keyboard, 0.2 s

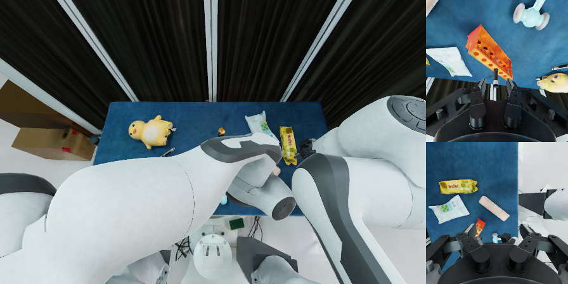R 259 515 125, 0 100 1, -8 1 -100, 85. L 105 671 235, -19 72 66, -96 0 -27, 43. Camera 829, 0 92 40, 100 0 0

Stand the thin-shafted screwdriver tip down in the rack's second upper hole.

L> a9 r25 s7 k8 l3 x1
